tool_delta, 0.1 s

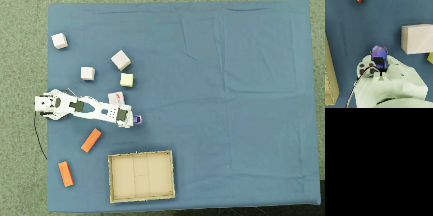R -99 1066 40, -1 100 0, -9 0 100, 30. Camera 1113, 2 100 8, 100 -2 0

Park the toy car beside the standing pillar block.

R505501495500499499470
